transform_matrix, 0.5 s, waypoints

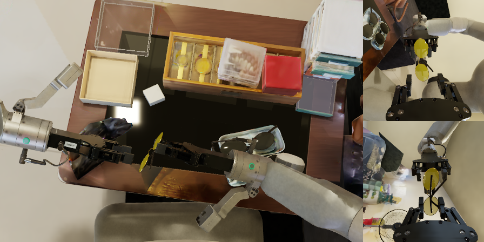R 287 23 263, 21 94 26, -36 -17 92, 25. L 275 95 276, -21 -94 -27, -39 -17 90, 44. Camera 159 -9 1157, 19 0 -98, -2 -100 0
right matrix: -0.907 -0.365 0.212 0.287 0.289 -0.171 0.942 0.023 -0.307 0.915 0.261 0.263; gripper: 0.025
left matrix: 0.897 -0.391 -0.206 0.275 -0.292 -0.175 -0.940 0.095 0.332 0.903 -0.271 0.276; gripper: 0.044

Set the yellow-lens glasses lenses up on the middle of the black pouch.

right matrix: -0.904 -0.375 0.206 0.288 0.290 -0.180 0.940 0.025 -0.316 0.909 0.271 0.264; gripper: 0.018
left matrix: 0.904 -0.377 -0.202 0.268 -0.287 -0.184 -0.940 0.063 0.317 0.908 -0.274 0.263
